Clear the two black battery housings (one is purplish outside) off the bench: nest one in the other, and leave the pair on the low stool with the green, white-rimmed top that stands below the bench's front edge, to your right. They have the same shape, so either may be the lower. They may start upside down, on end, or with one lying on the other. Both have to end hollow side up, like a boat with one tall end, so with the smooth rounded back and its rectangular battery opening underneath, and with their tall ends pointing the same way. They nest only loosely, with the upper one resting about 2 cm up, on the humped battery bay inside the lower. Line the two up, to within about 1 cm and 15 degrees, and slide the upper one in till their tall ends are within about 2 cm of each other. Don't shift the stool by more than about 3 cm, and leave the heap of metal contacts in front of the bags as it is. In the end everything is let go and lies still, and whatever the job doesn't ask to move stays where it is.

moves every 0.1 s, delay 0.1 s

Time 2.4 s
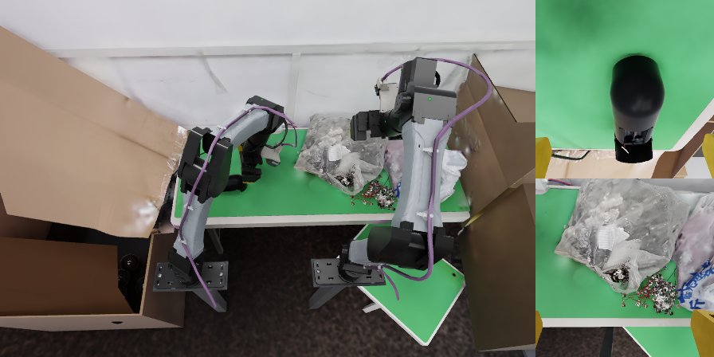C559 R573645370501586550600497504093 L484702379468594494516499401093

L495499494496502505500
L496498494496502504500
L496497495497501502500
L497496496
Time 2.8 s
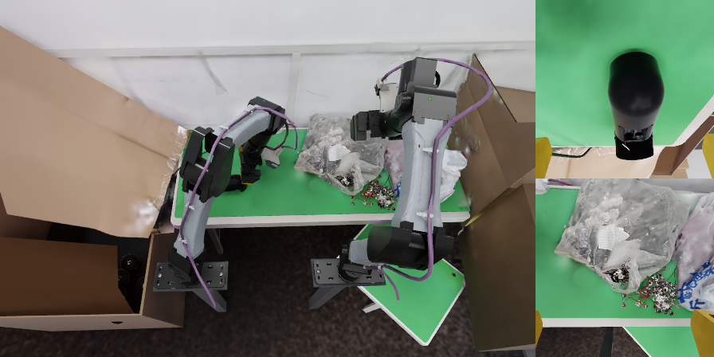C559 R573645370501586550600497504093 L483703378464593493513497401093

L498497497
L499498499
L500498500
hold
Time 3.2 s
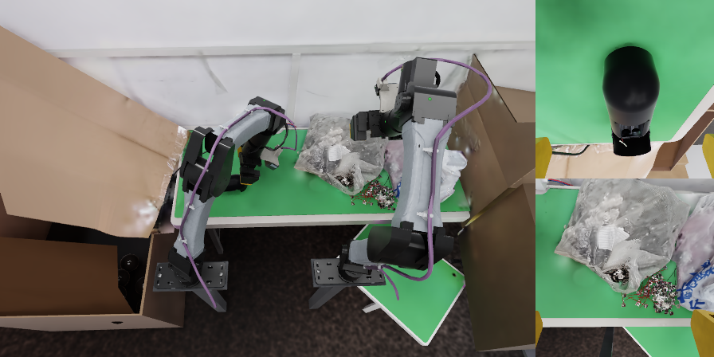C559 R573645370501586550600497504093 L483703377463593491513495401093

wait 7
L499507498501499501500
L498515495502499502500
L493527493503498502500
L490535494504498502500
L491533500506498501500
